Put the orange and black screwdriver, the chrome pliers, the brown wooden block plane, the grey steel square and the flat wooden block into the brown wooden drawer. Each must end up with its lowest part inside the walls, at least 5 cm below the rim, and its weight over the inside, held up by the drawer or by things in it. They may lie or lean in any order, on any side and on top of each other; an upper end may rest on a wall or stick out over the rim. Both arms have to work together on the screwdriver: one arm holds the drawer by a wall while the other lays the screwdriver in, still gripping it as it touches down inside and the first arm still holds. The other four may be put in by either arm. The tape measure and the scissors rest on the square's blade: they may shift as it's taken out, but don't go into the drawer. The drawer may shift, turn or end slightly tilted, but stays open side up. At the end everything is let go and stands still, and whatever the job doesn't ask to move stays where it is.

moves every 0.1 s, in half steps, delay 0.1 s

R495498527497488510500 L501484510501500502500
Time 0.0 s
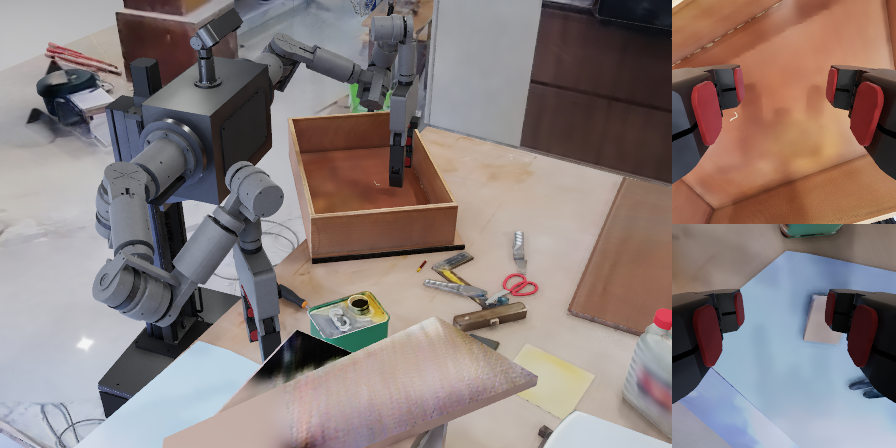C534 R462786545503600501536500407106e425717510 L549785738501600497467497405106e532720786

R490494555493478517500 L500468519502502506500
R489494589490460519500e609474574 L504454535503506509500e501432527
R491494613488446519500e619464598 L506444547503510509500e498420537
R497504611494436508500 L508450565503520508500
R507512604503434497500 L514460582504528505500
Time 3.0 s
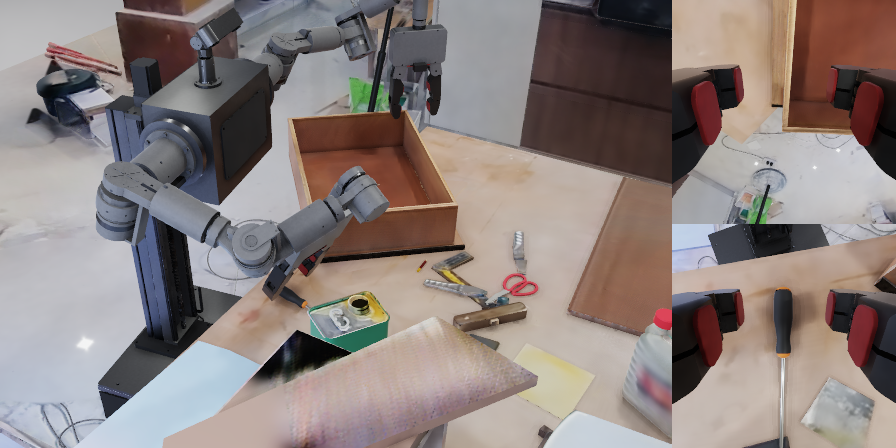C534 R470805630465588532566499575062e459729554 L564773818501600500401501484106e507700827

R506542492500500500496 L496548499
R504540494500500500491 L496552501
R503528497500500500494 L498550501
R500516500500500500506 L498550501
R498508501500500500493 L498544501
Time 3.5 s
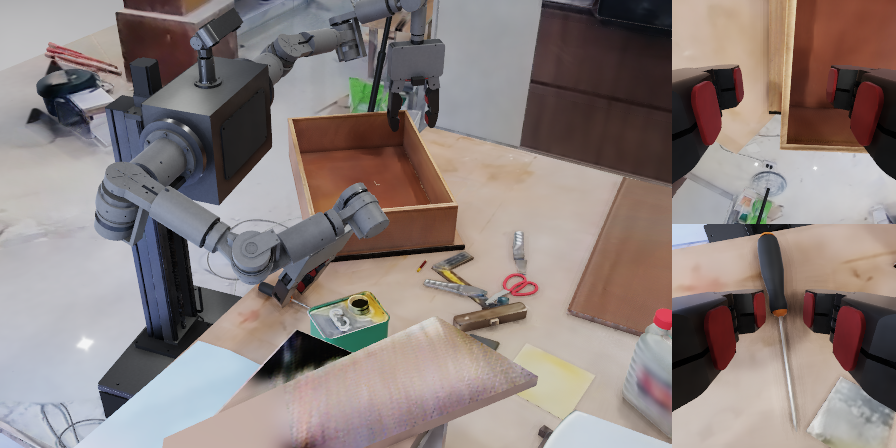C534 R470813629465588532567500575065e458732553 L563787818500600501401500484106e502703831

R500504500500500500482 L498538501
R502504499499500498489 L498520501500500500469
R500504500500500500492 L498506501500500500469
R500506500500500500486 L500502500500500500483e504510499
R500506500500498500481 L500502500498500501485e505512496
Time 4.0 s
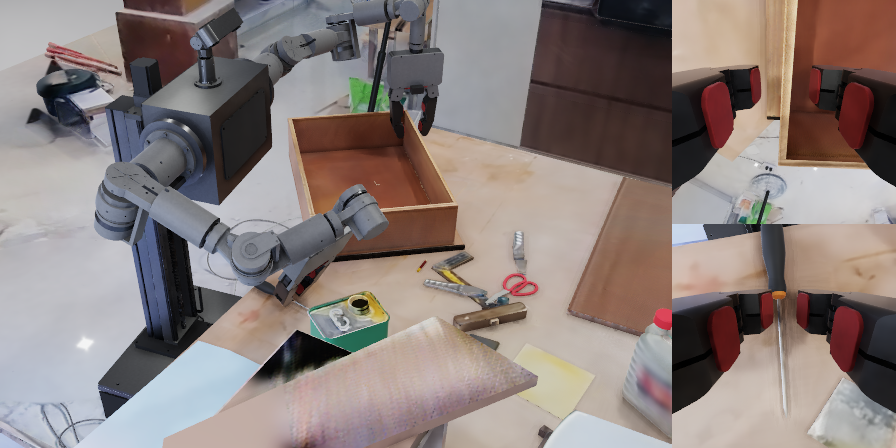C534 R470814628465588532567500574011e458733553 L563791819501600501401501484043e500703833

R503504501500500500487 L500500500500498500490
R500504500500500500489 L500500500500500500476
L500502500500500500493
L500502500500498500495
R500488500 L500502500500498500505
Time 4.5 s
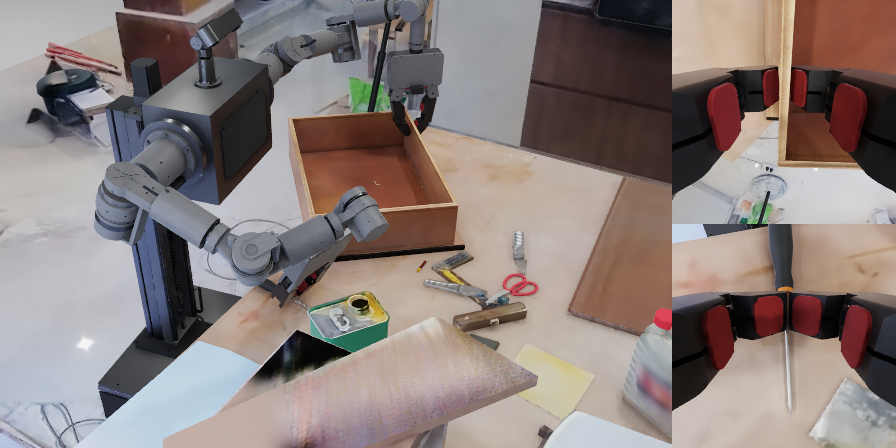C534 R470815628465588531567500575001e458732553 L563792818500600500401500484022e500704833

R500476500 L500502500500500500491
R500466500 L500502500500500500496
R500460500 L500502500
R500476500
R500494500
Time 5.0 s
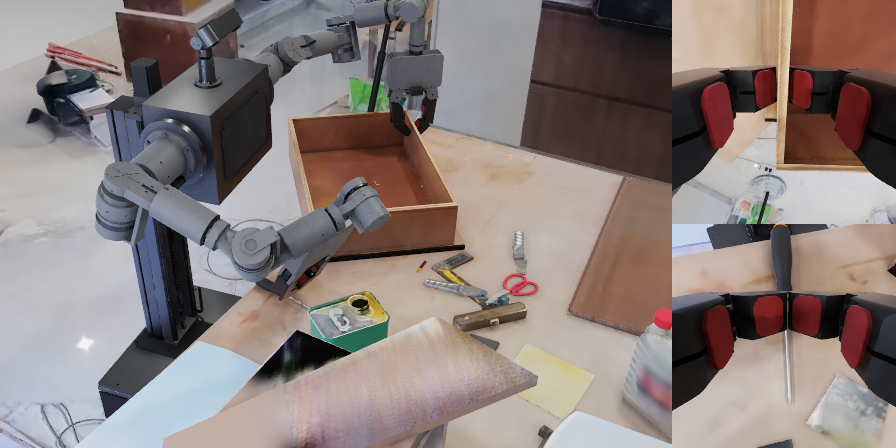C534 R471808628465588531567500575001e459730553 L563793818499600500401499485003e500704833

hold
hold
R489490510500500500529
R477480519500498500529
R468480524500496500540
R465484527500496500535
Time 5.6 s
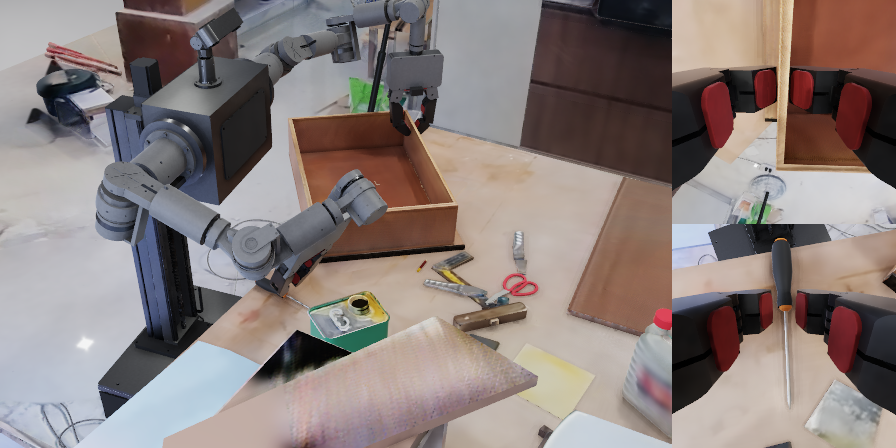C534 R467805631465588531566500575038e459730554 L563793818499600500401499484003e500704833

R463490528500496500540
R461494529500496500540
R462496530502496499526
R462498530500496500507
R466498525
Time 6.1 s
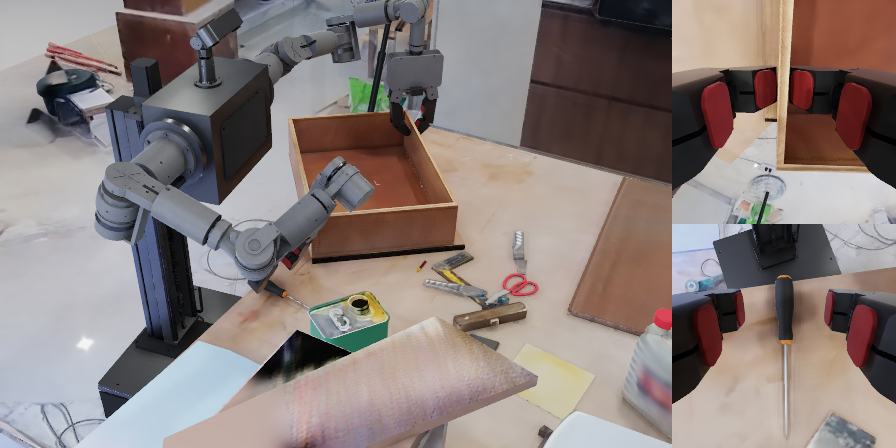C534 R456803639463588529563500578106e459732557 L563793818499600500401499484003e500704833

R471498521500496500500
R485498512
R497500503
hold
hold
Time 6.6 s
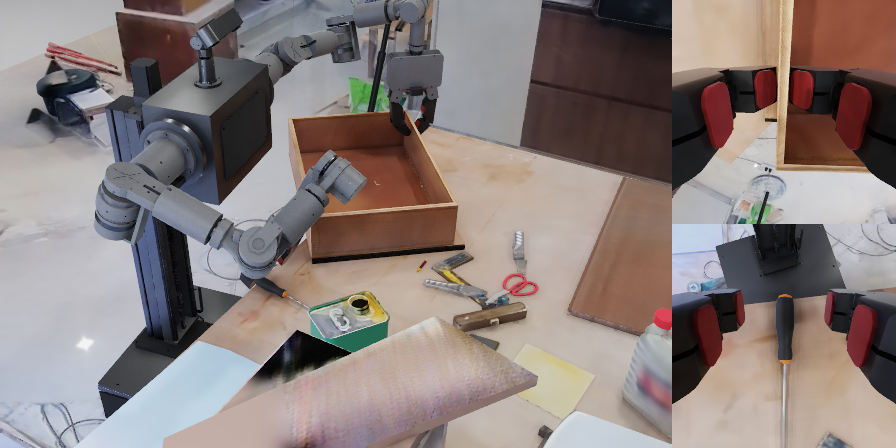C534 R453803642463588529561500579106e459733559 L563793818499600500401499484003e500704833

R504520499500500500467
R507542495500500500467
R505546496500500500491
R503542497500500500494
R502528499
R500516500
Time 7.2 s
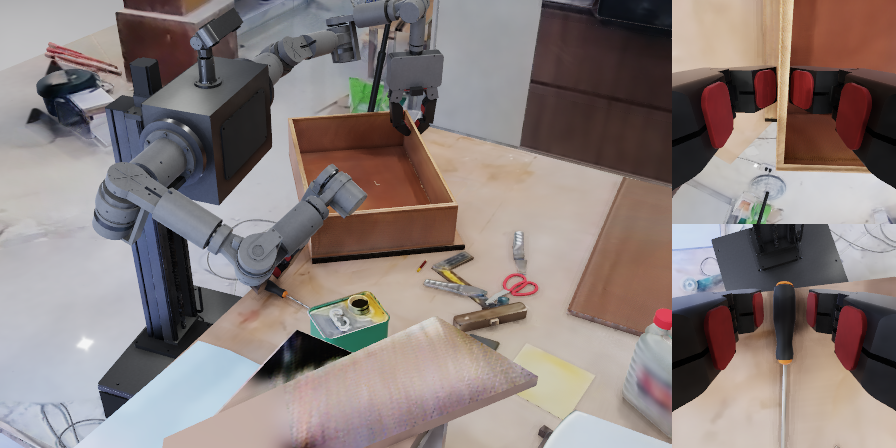C534 R453813641463588528561500579047e457737558 L563793818499600500401499484003e500704833

R500510500502498499494
R500506500502500499484
R500504500500500500480
R500504500500500500485
R500504500500500500493
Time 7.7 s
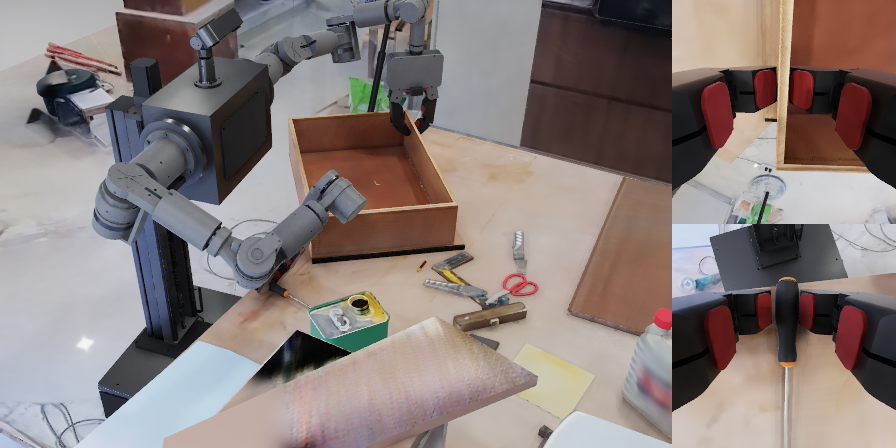C534 R454815641463588529561500579036e457738557 L563793818499600500401499484003e500704833

R500506500500500500483
R499506498500500500487
R500504500
hold
hold
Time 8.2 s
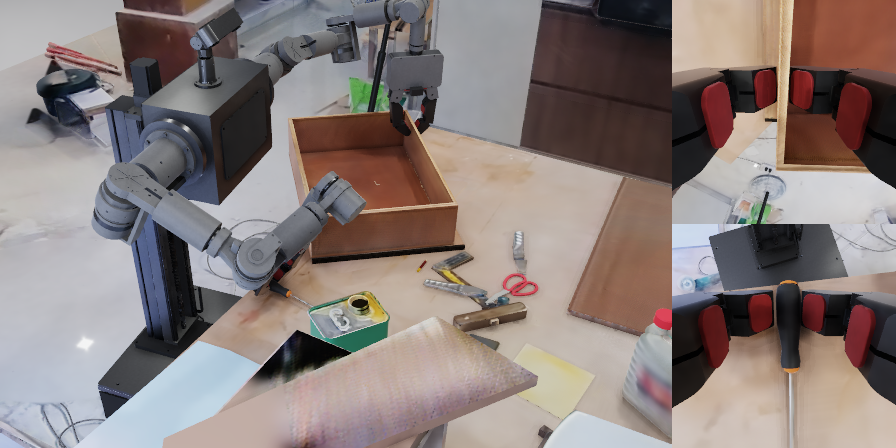C534 R453816641463588529561500579009e457738557 L563793818499600500401499484003e500704833

R499490498
R500478500
R500466500
R500460500
R500476500
R500494500
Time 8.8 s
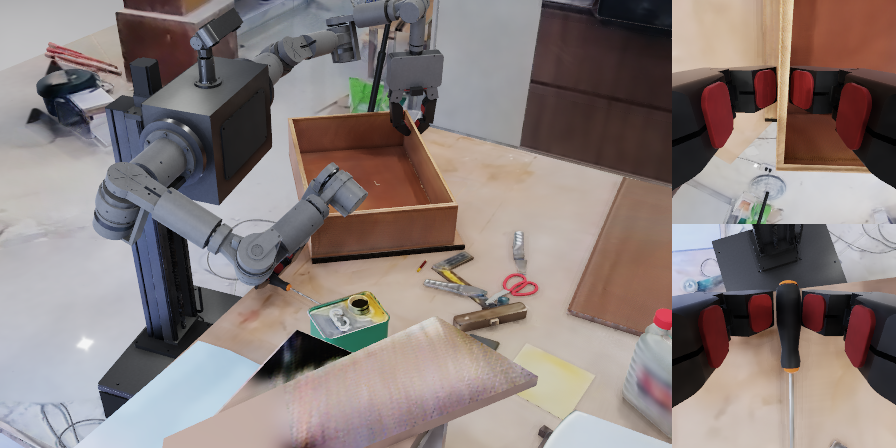C534 R454809641463588529561499579009e458735558 L563793818499600500401499484003e500704833

hold
hold
R506470511500502500497 L497500499
R514440521501506502497 L496500499
R525408534503510503497 L490502497
R531386546503512503497 L488500496
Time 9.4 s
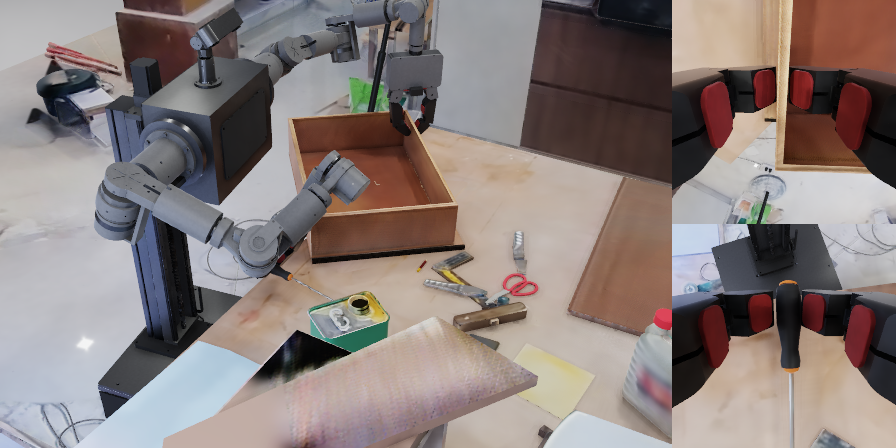C534 R456797645463587531565500576009e461729562 L562793818500600500401500484003e499703833

R540384558504516505497 L485500495
R547388568506522506497 L487500494
R557402582508528506497 L487502492
R562418591509532507497 L488500489
R570438601511536507497 L488502489
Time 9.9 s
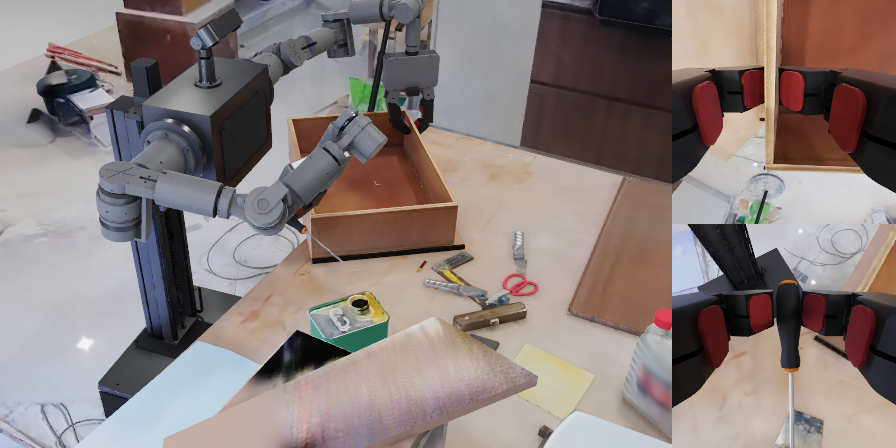C534 R470770664467583545580500560009e466714573 L559793818500600501401500483003e496700835

R576452607513540506497 L489502487498502501498
R577464611515544507497 L490502484
R577472611515544507497 L490502484496502501498
R579472614515544505497e499508515 L492500484
R579474614516544503497e498510513 L492500484
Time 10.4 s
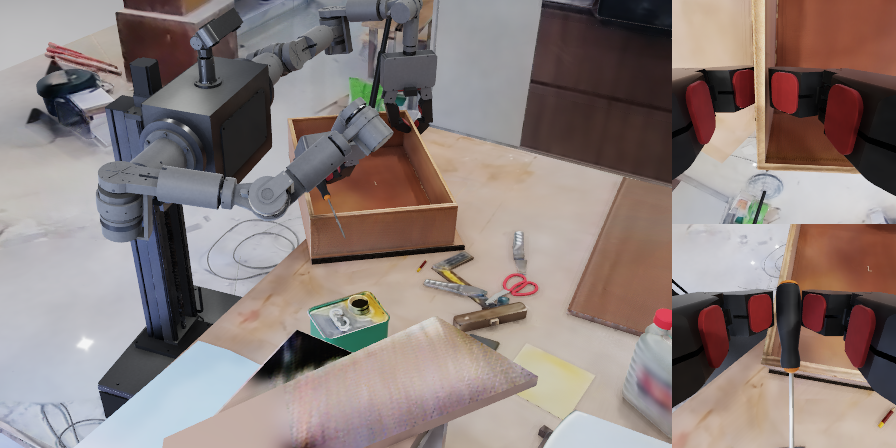C534 R491760694484574565597501523009e466712581 L557792816500600500401500483002e494699836

R581472614517544500497 L492500484
R578474612517544500497 L492500484497502499498e500530500
R577474609516544498497 L492502484e502534499
R575476605516542497497 L488506485496502501498
R558482581512532498497 L493502486
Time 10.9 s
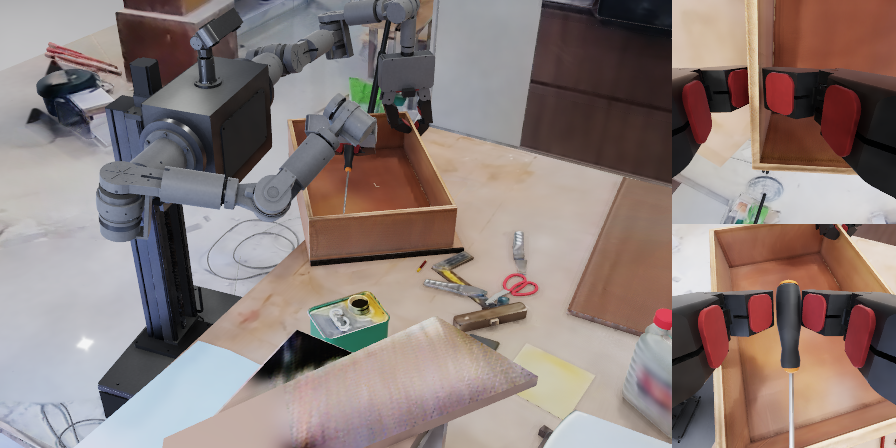C534 R512753723514563576598500481009e465715587 L556792813501600499401501483002e494702836

R545484561508524497497e497482522 L493502487
R522492532504512499497e499480509 L497500491
R505496509 L498500494
L498500494
L498500494
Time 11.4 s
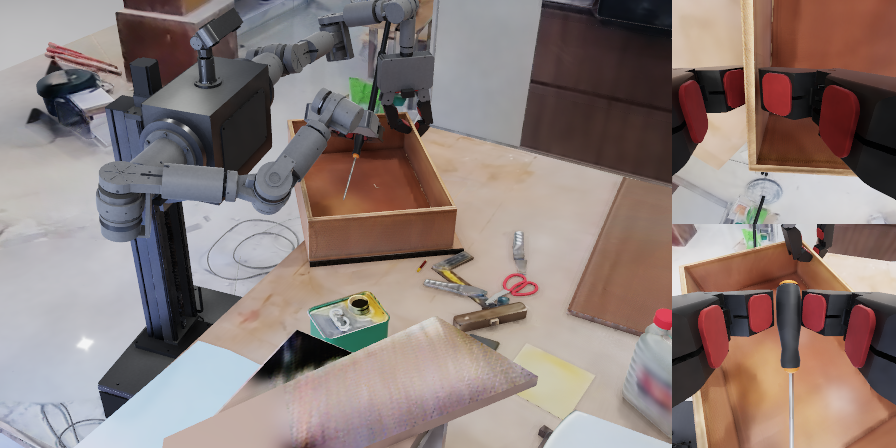C534 R516750732522560577596501472009e464714591 L555792812501600498401500483002e494704836

L498502494
L498502494
L499500496
L498500494
L498500494
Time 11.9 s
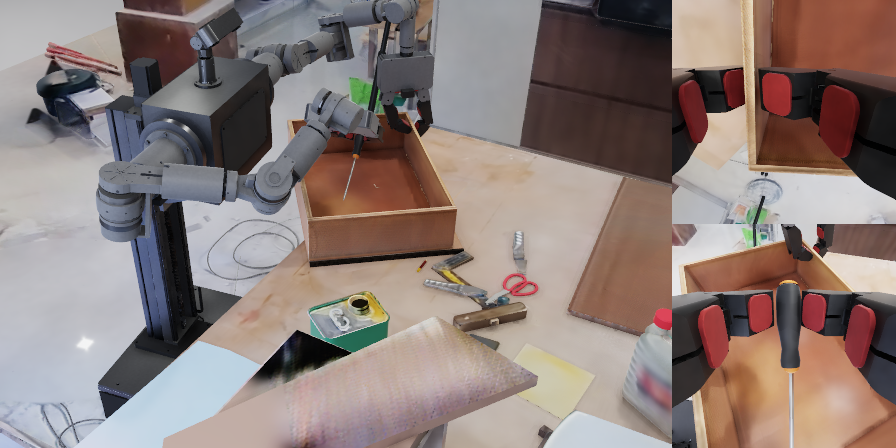C534 R516750732522560577596501472009e464714591 L555792811501600498401500483002e494705836

L494500494
L486500490
L483502487
L482502485
L486502484
L489502481
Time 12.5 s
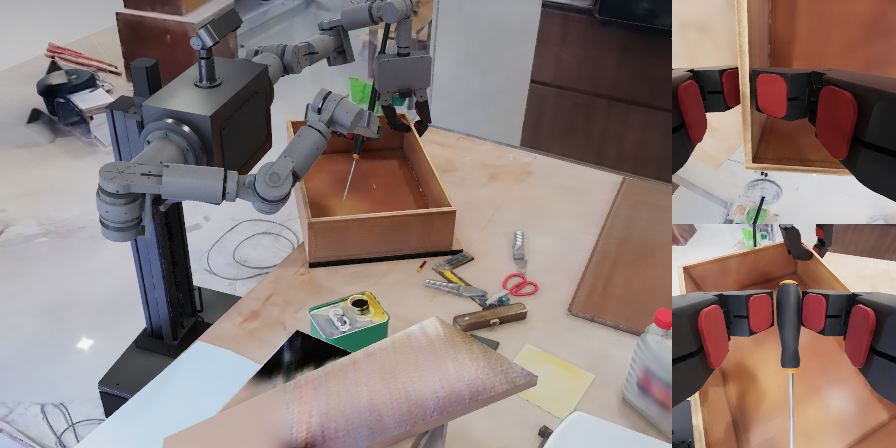C534 R516750732522560577596501472009e464714591 L553792809502600498401502483002e494708836

L492502484
L497500484
L496500489
L497500492
L497502492
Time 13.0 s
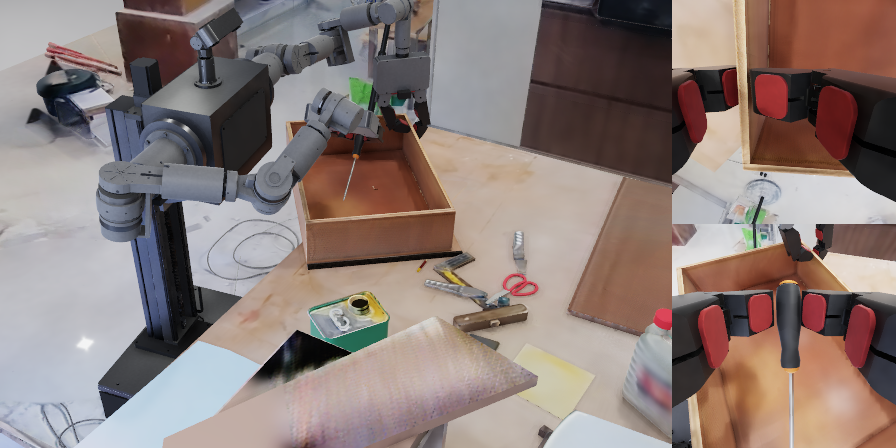C534 R516750732522560577596501472009e464715591 L553791807502600498402502483002e494708836

L497502492
L498502494
L498502494
L498500494
L498500494
R508528504502504499497 L501502496
R516556509504506499497 L505502496
R515578507504506499497 L509500497
R512590504504506499497 L513500500
R508592504 L515502501
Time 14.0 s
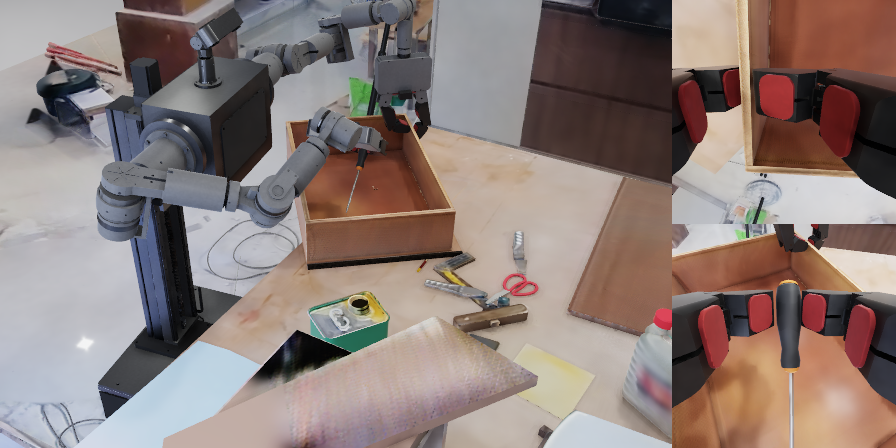C534 R520766733526558577595500468009e463724589 L554792808501600498401500484002e494704836

R500600500e487548488 L515502501
R500598500e488544489 L513500500
R502592499 L511498500
R500576500 L504500501
R498560501
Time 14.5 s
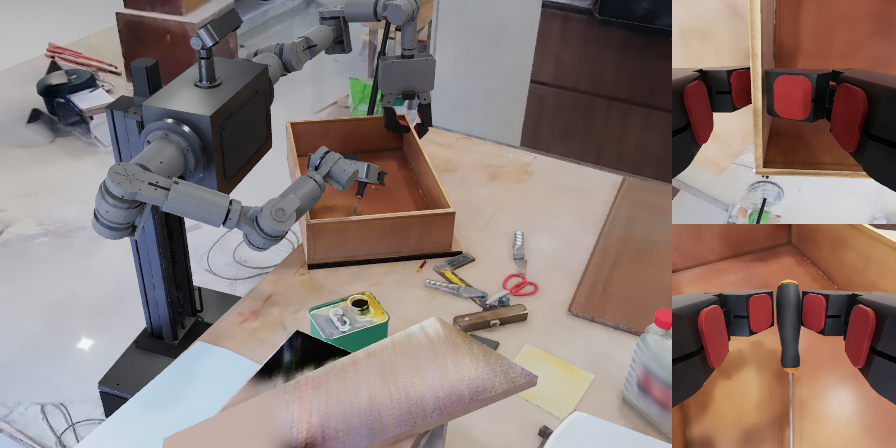C534 R520790733526557577595500467009e459737587 L556793808500600498401500485002e494698836

R500556500 L501500497
R500554500
R498546501
R498540501 L501500496
R500532500
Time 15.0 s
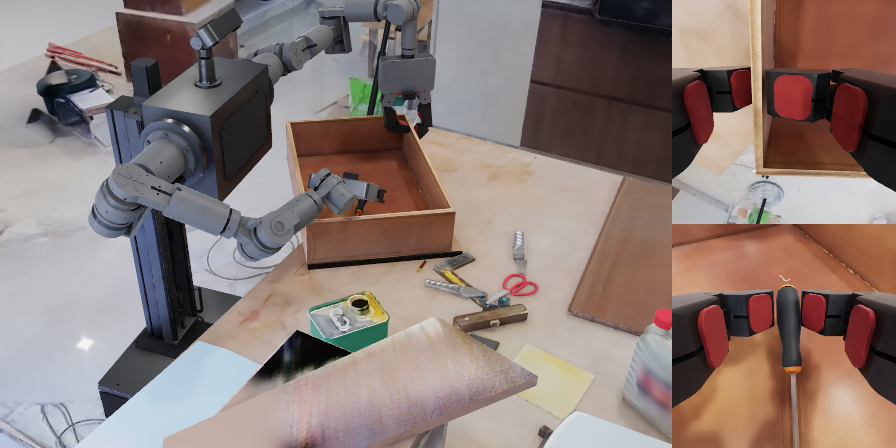C534 R520803733527557577594500467008e456744588 L556793808500600498401500485002e494698836

R500524500
R500512500
hold
hold
hold
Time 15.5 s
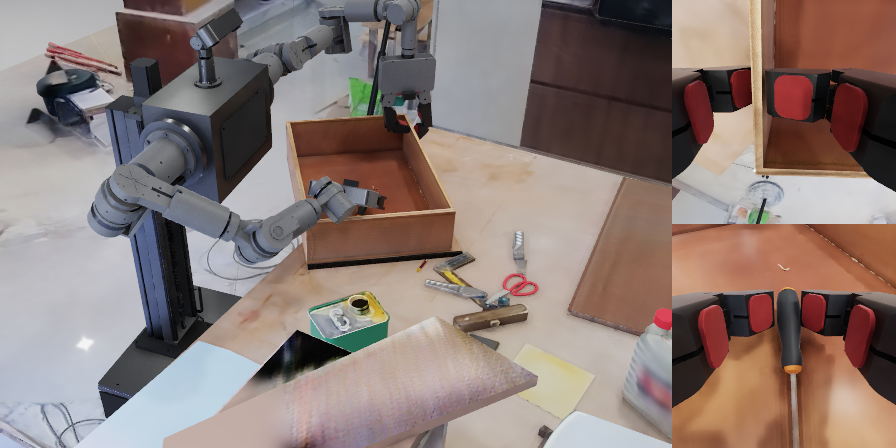C534 R520807733527558577594500467007e455745588 L556793808500600498401500485002e495698835

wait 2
R500498500500500500517 L506500498500500500514
R500494500500500500517 L508500499500500500505
R500490500500500500540 L513498502500500500510
R500486500500500500540 L517494500500502500507
R500478500500500500540 L518492502500500500540
R500472500500500500540 L520488502500504500540
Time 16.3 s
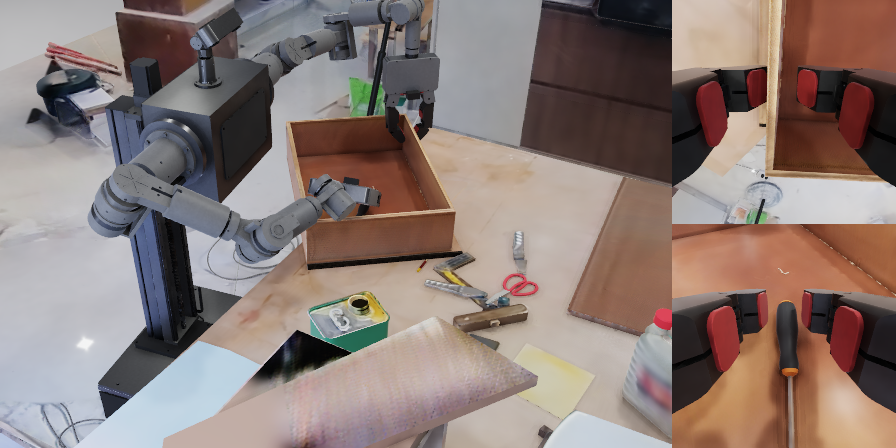C534 R520804733527557577594500467075e456744586 L561791808502600497402501483040e499703833

R494462477500500500531 L513470502500504500540
R485454452500500500514 L506458498500502500540
R478434425 L503454484500502500536
R476420402 L507450472500504500521
R473422389496502501500 L514440449500500500505
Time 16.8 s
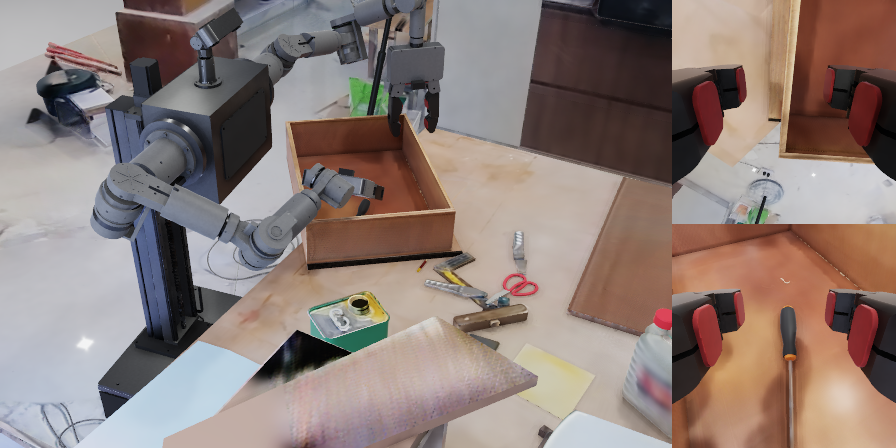C534 R515788719526557578595500468106e458738572 L563781805501600497402500483106e507704827

R466424387494502502500 L521432429500496500500
R466436379490500501500 L527446410497490499500
R462448374486500503500 L533462395495484498500
R460464370481502507500e491446431 L535482390493480498500
R458480364477502508500e488448441 L538494387492478496500
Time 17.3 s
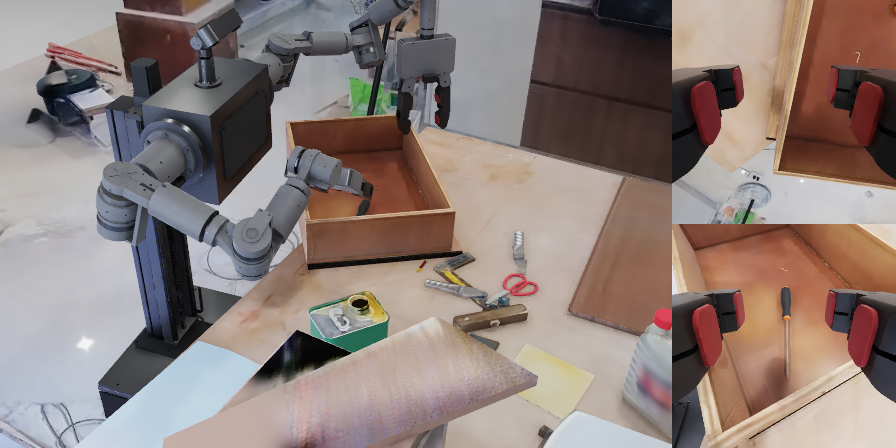C534 R505771687525566571594500467106e458724548 L571769781502600494405500468106e521702812

R453494366474500509500 L538498387492478496500
R452506364470500511500 L538500385490478497500
R453510366470500511500 L537500387492478494500e533518431
R453512366470500511500 L534498386492478494500e531520425
R455510365470500511500 L526500382492480496500
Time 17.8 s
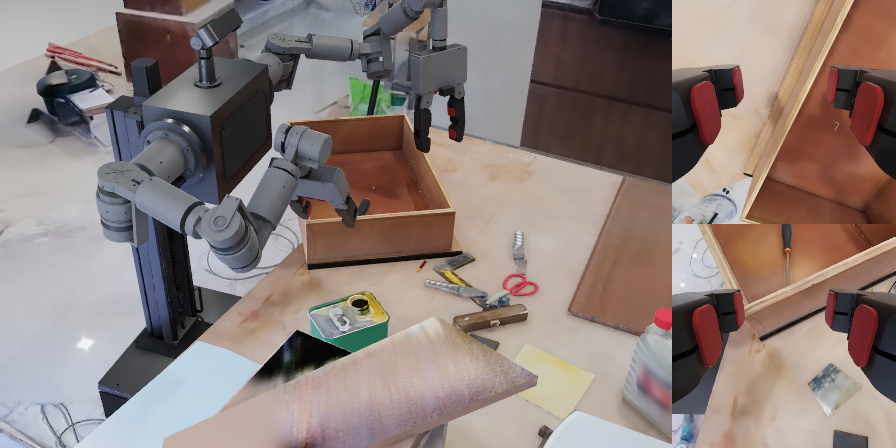C534 R492772652518584551594500467106e454709536 L581768751509599488416501446106e530704795

R453512366470500511500 L521500384494480496500
R451512367470504511500 L514498385494480494500
R451512367472506510500 L505496382494480494500
R451516369474514509500e478484474 L496496381494482496500e513520411
R451518369474520511500e475488473 L489498379494484496500e508520402
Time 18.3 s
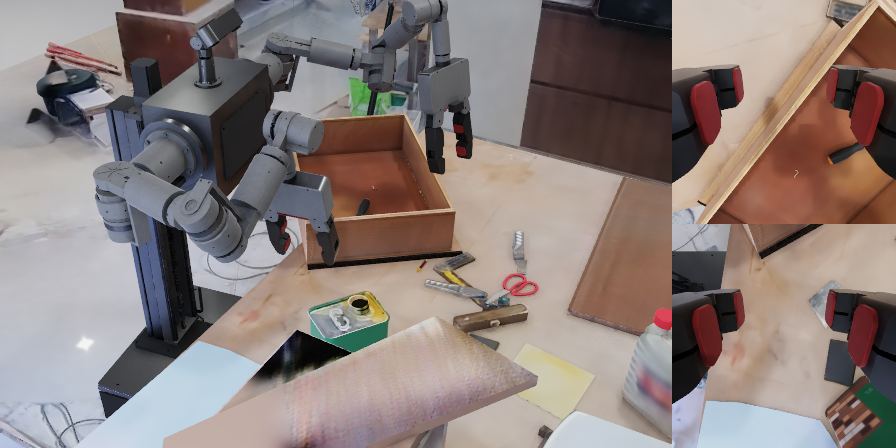C534 R479776616511596526593500462106e447699528 L584767720516597484429500429106e535706776

R451524369477530512500 L479496380496486495500
R450524371479538512500 L473496382496488495500
R450528369481548513500 L469496382496488495500
R450532371483554512500 L468496384497486497500e484506400
R454534370487552511500 L468500386497486497500e477506394
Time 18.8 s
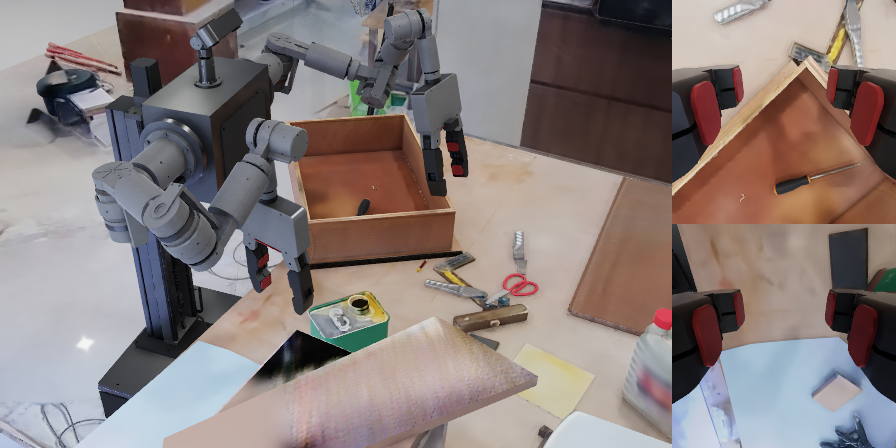C534 R466783582504600505572501431106e436697518 L578766689523596483442500419106e534708752

R458536370489550512500 L468504386498486494500
R467538370493548511500 L475518386498486494500
R472540366494544508500 L482532388498484494500
R481542362496540506500 L488554394496484495500
R488544364498534505500 L494572405496484495500
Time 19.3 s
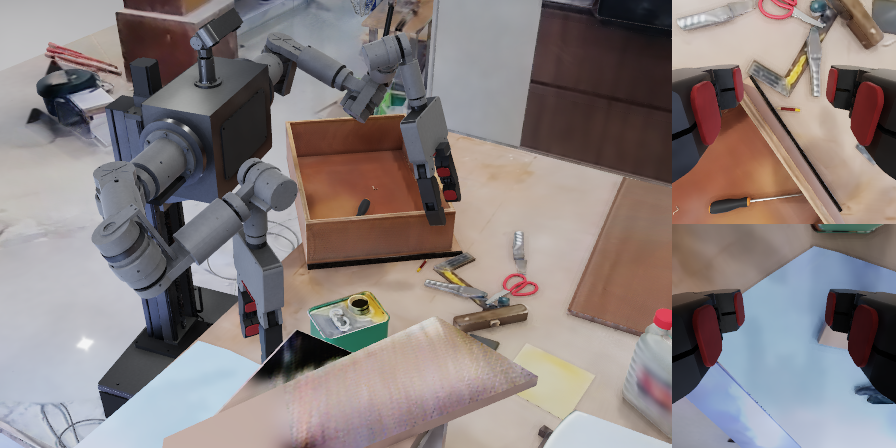C534 R458793547496600498538500407106e415702506 L572772659530594485456499410106e526710729

R492544369499530504500 L504588422498486494500
R495542377499528503500 L514598438501486496500
R497532408498520501500 L517596452499488498500
R496522436501514502500 L516590462499490498500
R498510469501506502500 L511568471
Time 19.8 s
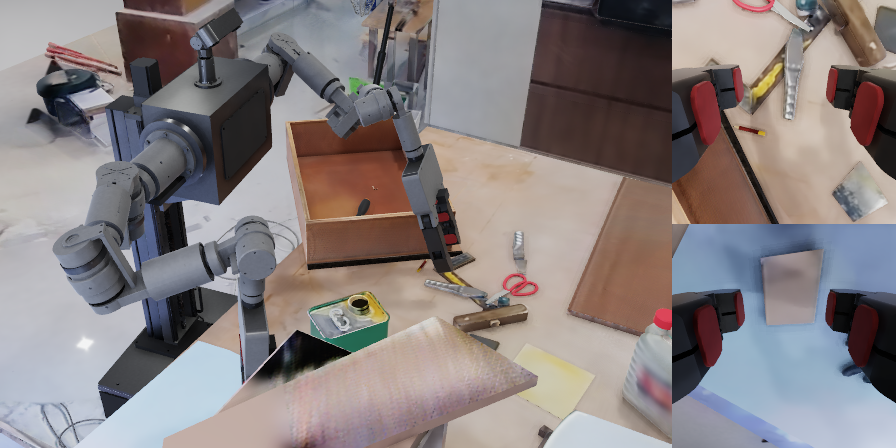C534 R457803519493600499517501401106e401705501 L577796643535593488471499404106e519717718

R499502492 L509548482499498498500
L503524490
L499506498
L498504501
L498504501
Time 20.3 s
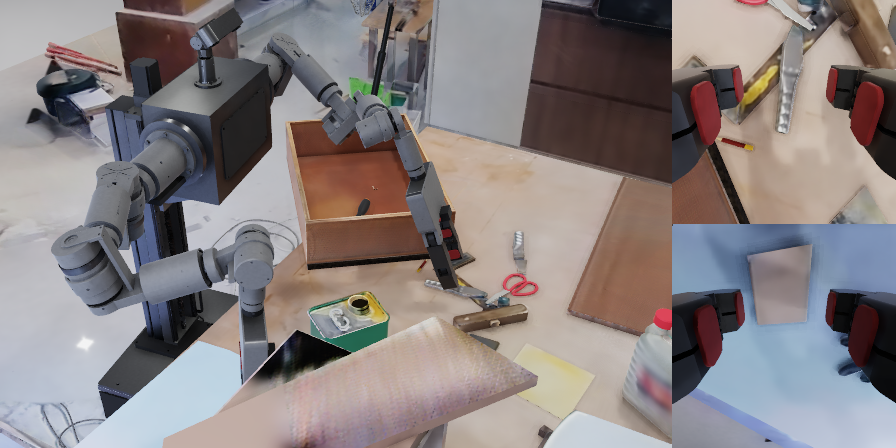C534 R457803518493600499515500401106e400706501 L578802641537592489473499404106e517719716

L497502499
L497502499
hold
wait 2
R508504504502498487500 L495522498503504501465
R516508509504496475500 L490542495503508501465
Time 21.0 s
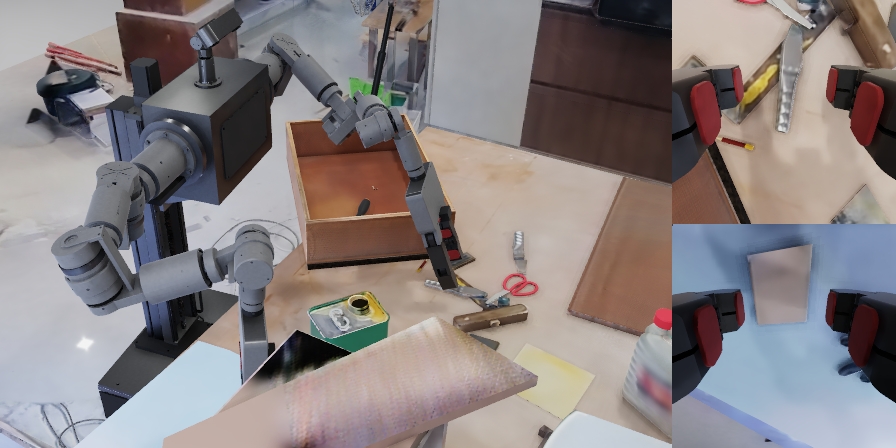C534 R458803518497600500517500401106e395706501 L578804641536593489471500404065e517721716

R519508510505496473500 L490546497500508500492
R518508509505496473500 L493542498
R517510507505496473500 L498530501500502500507
R517512507505496473500 L498518501
R510518503503498484500 L501510502500500500511
